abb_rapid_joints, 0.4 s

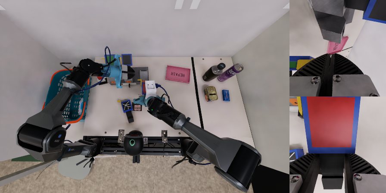R joints 49 90 -62 -18 44 58, 278 -35 107, 42 17 -89, 11 -98 -14, 36. L joints -15 100 -80 -46 52 -75, 401 52 174, 31 -65 -69, 92 3 38, 0. Camera 111 -27 698, 28 1 -96, 1 -100 -1
T_ROB_R: MoveAbsJ [49.2,90.3,-61.7,-18.1,43.8,57.6], vmax, fine, tool0;
T_ROB_R: g_MoveTo 35.8;
T_ROB_L: MoveAbsJ [-15.0,100.2,-80.3,-45.6,52.2,-74.8], vmax, fine, tool0;
T_ROB_L: g_MoveTo 0.0;

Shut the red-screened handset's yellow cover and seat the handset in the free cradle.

T_ROB_R: g_MoveTo 0.0;
T_ROB_L: MoveAbsJ [-19.7,101.7,-81.3,-44.5,48.3,-78.2], vmax, fine, tool0;
